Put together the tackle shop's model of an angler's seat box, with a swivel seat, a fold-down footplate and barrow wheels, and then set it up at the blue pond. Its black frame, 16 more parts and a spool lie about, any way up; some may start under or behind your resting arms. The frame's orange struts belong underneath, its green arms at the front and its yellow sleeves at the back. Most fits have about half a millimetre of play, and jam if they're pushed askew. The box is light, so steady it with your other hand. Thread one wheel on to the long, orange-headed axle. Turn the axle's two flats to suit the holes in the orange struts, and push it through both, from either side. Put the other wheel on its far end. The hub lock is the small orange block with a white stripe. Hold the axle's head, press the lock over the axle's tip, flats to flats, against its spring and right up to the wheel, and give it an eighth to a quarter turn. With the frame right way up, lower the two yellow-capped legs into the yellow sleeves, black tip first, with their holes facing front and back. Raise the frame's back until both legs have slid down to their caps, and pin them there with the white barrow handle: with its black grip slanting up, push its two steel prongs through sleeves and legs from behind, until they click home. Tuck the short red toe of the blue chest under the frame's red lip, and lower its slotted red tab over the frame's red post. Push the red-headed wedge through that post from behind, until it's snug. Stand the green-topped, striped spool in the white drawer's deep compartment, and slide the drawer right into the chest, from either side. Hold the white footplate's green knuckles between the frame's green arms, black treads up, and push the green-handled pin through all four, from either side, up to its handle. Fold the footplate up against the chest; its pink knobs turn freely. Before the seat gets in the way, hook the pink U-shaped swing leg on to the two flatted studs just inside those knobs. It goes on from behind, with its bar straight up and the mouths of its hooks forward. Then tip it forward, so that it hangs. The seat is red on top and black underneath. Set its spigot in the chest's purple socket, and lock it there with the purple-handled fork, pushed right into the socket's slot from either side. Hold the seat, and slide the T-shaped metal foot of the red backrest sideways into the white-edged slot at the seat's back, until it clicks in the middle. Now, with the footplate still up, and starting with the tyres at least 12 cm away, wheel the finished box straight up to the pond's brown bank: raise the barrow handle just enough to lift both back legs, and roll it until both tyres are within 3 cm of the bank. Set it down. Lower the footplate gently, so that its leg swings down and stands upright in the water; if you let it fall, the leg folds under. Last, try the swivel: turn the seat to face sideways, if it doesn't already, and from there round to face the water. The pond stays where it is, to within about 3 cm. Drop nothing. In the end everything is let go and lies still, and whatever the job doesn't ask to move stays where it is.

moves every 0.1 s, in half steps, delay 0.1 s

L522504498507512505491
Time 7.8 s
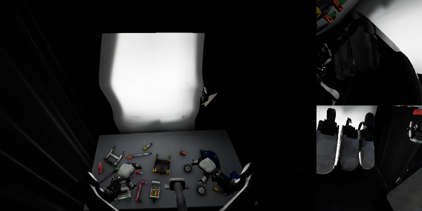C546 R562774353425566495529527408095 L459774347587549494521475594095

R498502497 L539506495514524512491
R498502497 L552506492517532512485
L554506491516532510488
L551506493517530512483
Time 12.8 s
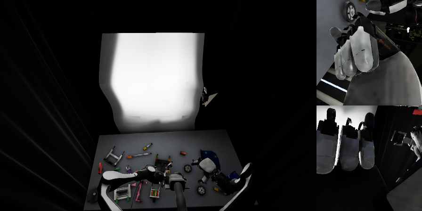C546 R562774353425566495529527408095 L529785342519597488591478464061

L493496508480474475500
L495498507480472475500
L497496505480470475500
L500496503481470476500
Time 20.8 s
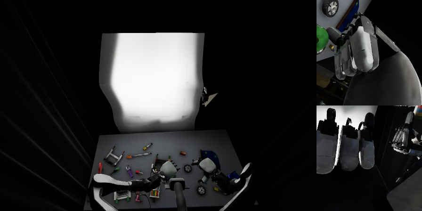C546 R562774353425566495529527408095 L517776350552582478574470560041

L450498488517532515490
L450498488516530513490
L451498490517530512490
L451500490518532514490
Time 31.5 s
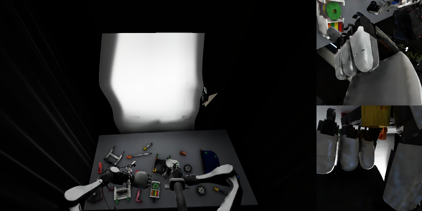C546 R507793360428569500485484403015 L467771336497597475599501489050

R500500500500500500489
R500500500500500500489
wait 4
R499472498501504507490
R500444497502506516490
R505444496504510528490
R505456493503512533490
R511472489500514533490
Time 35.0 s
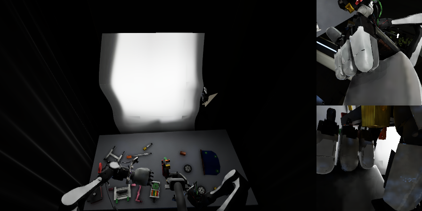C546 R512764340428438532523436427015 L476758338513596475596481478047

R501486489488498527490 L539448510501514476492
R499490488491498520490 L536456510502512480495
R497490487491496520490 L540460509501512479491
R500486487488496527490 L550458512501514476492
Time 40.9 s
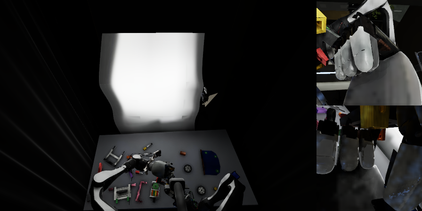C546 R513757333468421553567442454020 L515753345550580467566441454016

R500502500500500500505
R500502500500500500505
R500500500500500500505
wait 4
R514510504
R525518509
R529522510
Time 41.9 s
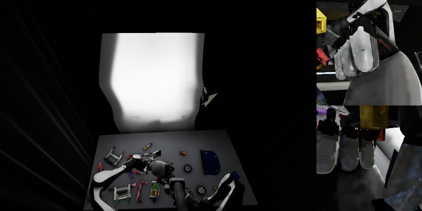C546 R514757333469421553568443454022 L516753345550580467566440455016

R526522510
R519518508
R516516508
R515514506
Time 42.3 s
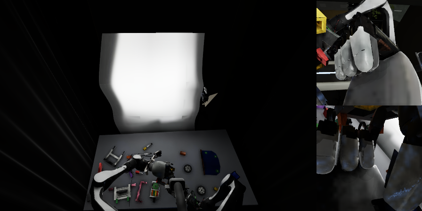C546 R518760335469421553567443454022 L516754344549580467566441454016

R514514504
R514512504
R512512506
R508510504
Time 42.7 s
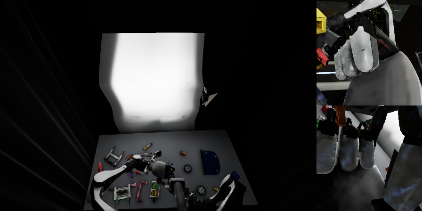C546 R520762336469421553567442454022 L516754344549580467566441454016

R504506502
hold
hold
hold
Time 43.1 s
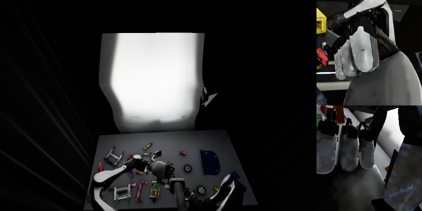C546 R521763336469421552567443453022 L516754344549580467566441454016

hold
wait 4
R528492500
R557480501
R569476504
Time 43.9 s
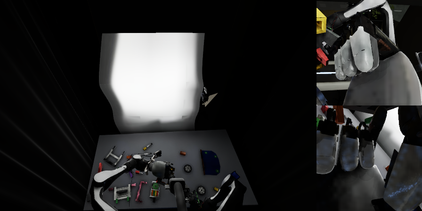C546 R522762336469421553568443454022 L516754344549580467566441454016

R573468506 L504510502502504509490
R572466504 L507520502506510518490
R569470504 L509522505509510521490
R571470505 L512524503508512519490
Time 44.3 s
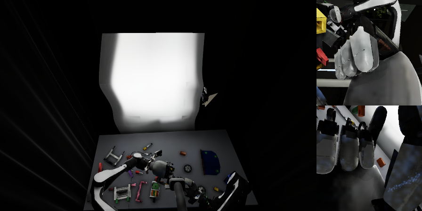C546 R537758337469422553567442454022 L515756345542585468569447451016

R572470504 L512526503506512521490
R569470504 L514526504507512522490
R569470504 L514526504509512521490
R571468505 L514526504509512521490
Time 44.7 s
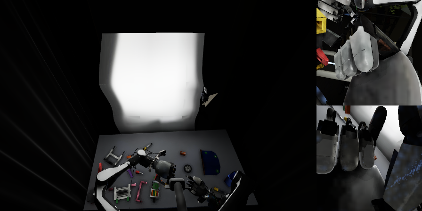C546 R550754337469422554567442454022 L517760346527591468572459444016

R569470504 L512526503508512519490
R569470504 L514526504508512519490
R571470503 L514526504507512522490
R564472503 L514524502508512519490
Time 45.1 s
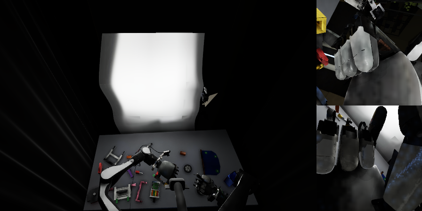C546 R564749338470422554567442454022 L518765347511595471572472437016

R537480501 L517528502509516524490
R513490500 L517536505510518528490
R500494500 L521538507512518531490
L522538503512518531490
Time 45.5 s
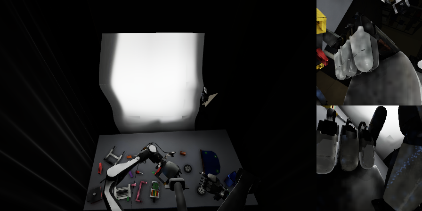C546 R571746338469421553567442453022 L520771348491597475570488429016

L522536503511520530490
L522536503509520531490
L521538504510520533490
L522538503512520531490
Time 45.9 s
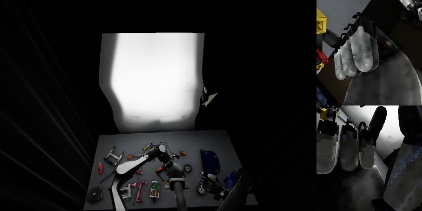C546 R571746338468421553567442453022 L522778349468593483562507422016

L521538501511520530490
L518536501508518527490
L514526499506512521490
L510524497504508512490
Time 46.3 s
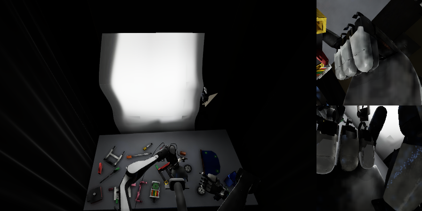C546 R571746338468421553567442453022 L525783350451587492551521417016

L506522498502504506490
L502522499
L500520500
L501518502502502503490
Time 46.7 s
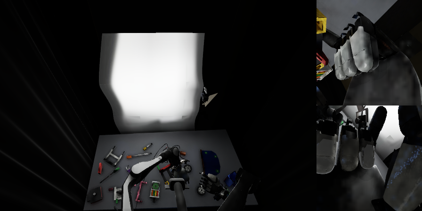C546 R571746338468421553567442453023 L526787349447585495548525416016

L501518502
L504516499
L503510498
L500506500
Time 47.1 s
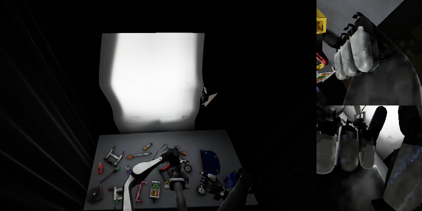C546 R571746338468421553567442453023 L526790350446584496547526416016

hold
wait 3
L500510500
L503516500
L503518500
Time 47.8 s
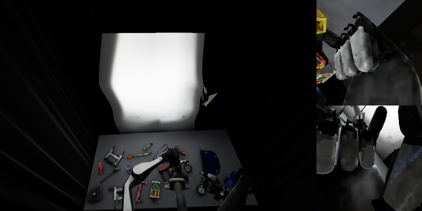C546 R571746338468421553567442453023 L526791350446584496547526415016

L503518500
L502512499
L500512500
L500514500
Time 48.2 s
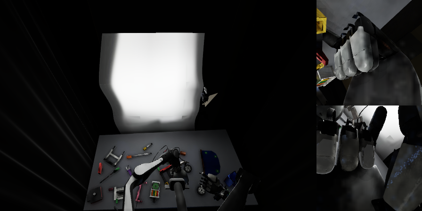C546 R571746338468421553567442453023 L526794350446584496547526416016

L500510500
L502504499
hold
hold
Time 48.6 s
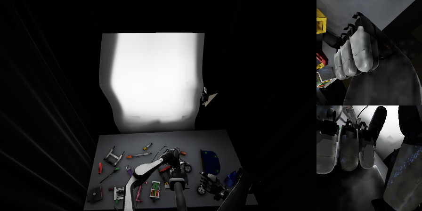C546 R571746338468421553567442453023 L526796350445584496547526416016

L501500502500500500516
L501500502500500500516
L500500500500500500513
L500500500500502500508
L499500498500500500506
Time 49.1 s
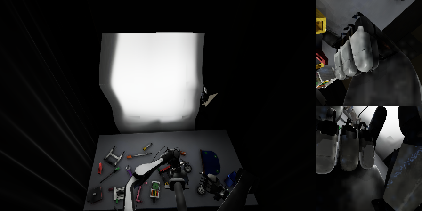C546 R571746338468421553567442453023 L526796350445584496547527416020

L499500498500500500505
L498500501500500500505
L500500500500500500505
L500500500500500500505
L500500500500500500505
L500500500500500500505
hold
R498504501511494491515 L498470501501498494500
R497508502521492481515 L498440501501496489500
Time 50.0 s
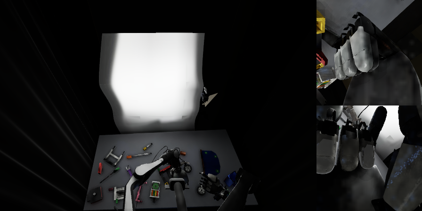C546 R570746338467421552567442453024 L527795350446584496546526415021

R499506506518494484512 L498444504501496489500
R501506507519494482520 L492462506502488480500
R499506506527492479518 L487476503500482472500
R499508508530490476526 L480474503500478467500
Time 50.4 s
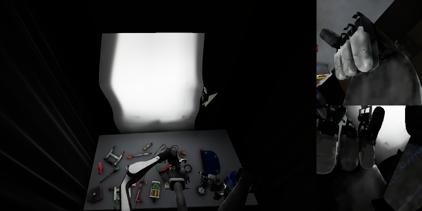C546 R570747338456419539562441448037 L528785350457590495553521418021

R500508510530490476522 L475472510499474470500
R500508510530490474528 L473470511499470473506
R500508510531492475522 L475470510499468473506
R499508511531492475516 L473472511500468474507
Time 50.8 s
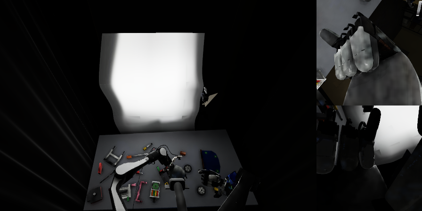C546 R569749339440422519556443440060 L525780351478597490569508428022

R497508510530490476510 L470472511499466476507
R497508510530490476507 L466474512498464478508
R499508511531492475505 L463474514497464480507
R499508511533492477500 L460478517496462482508
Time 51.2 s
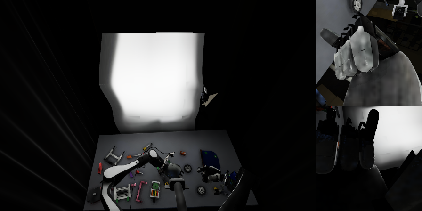C546 R568751340427431499551447432069 L521774353497599487583495444025

R499506508531492478500 L457480516496460485507
R497506510531492478500 L454484516496460488506
R499508511531492478500 L452486517494460489506
R499508511531492478500 L451490518493458491505
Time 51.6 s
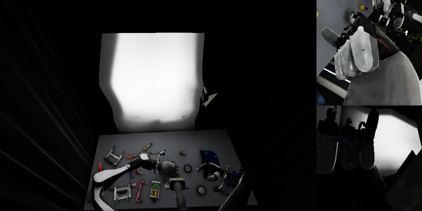C546 R567753342418446481547456424069 L515770356512598486593484466027

R499508511531492478500 L449494520492458493505
R496506511532492480500 L445496521491460495505
R495508509532492480500 L446498522492460496505
R495508509532492480500 L442500523492458496505
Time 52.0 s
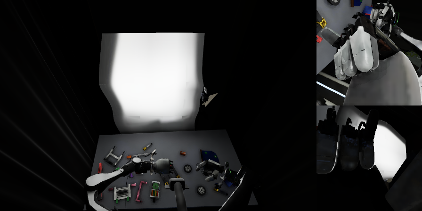C546 R566755343413465465546467418069 L506769360521597487597478493028

R496508511532492480500 L442500520489458496505
R496506511534494481500 L441500522488458497500
R496506511532494482500 L440500524490460497500
R493508508529492482500 L437502524489460496500
